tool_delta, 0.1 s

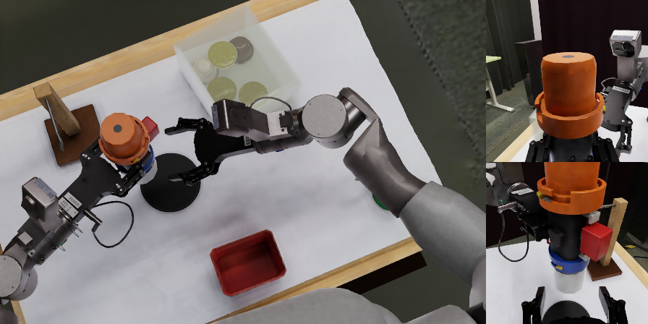R -111 1047 293, -93 34 -11, -12 1 99, 70. L -172 984 286, 67 0 74, 74 0 -67, 48. Camera 1214, 0 97 26, 100 0 0

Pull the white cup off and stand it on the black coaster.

R500498505502500498500 L500500500500500500485
